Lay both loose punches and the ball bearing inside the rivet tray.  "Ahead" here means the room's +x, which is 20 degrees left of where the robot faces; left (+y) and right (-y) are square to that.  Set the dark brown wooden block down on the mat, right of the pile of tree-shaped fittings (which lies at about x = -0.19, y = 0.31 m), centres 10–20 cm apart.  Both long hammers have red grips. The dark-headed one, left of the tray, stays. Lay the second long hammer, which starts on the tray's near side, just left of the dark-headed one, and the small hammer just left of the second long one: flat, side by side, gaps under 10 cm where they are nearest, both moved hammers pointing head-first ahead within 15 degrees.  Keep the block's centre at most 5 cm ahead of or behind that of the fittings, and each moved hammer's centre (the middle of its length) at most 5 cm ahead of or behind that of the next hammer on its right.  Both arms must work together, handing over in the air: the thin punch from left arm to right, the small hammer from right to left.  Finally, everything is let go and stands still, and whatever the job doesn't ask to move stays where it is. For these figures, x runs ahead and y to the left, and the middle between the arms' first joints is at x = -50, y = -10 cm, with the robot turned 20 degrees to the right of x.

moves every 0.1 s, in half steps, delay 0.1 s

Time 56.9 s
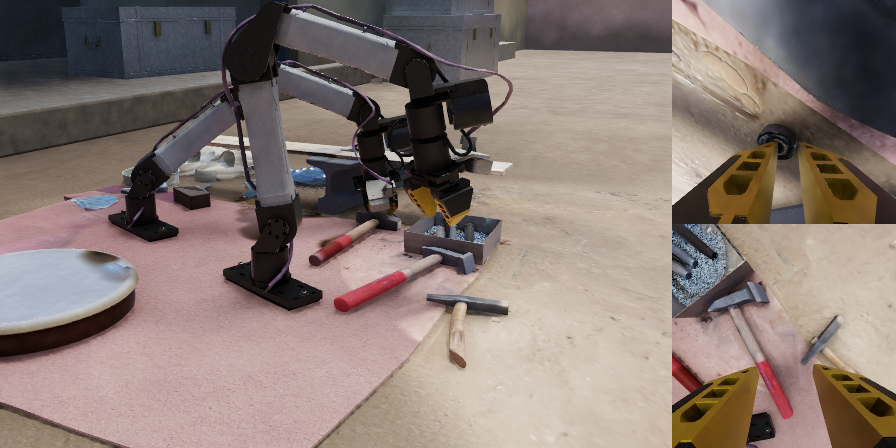C517 R543584531521597512550500413054 L526614639517598512402518495019

L448502484496514514500
L451502483497514512500
L454500485495510511500
L457500484495510511500
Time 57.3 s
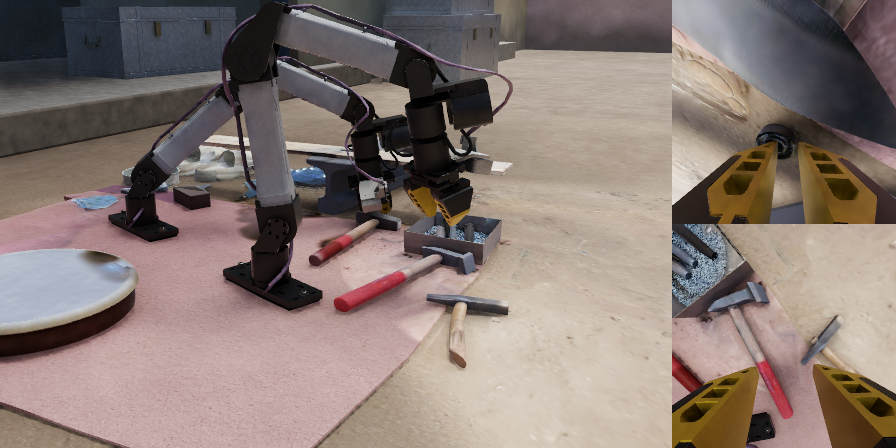C517 R543584531521597512550500413054 L522614638517598512401517501019

L457500484495512511500
L459498484495510511500
L457498484495510511500
L459500484495510511500
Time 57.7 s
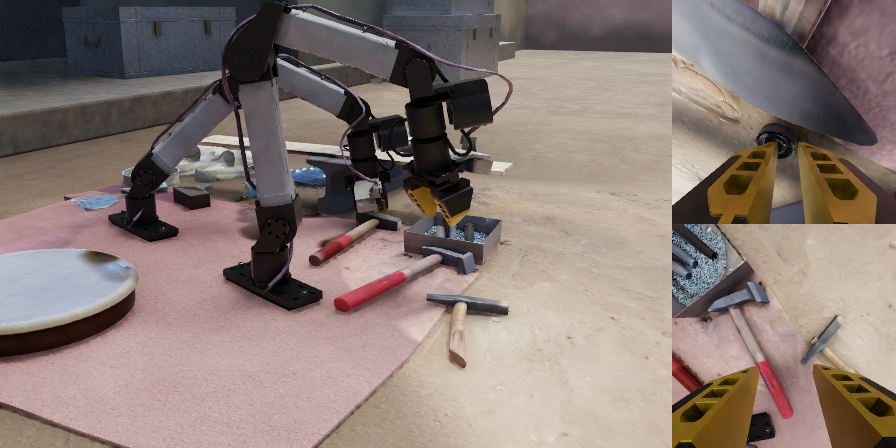C517 R543584531521597512550500413054 L521614638517598512402517503019

L459498484495508511500
L462496486495508511500
L466496488495506511500
L468496488495506511500
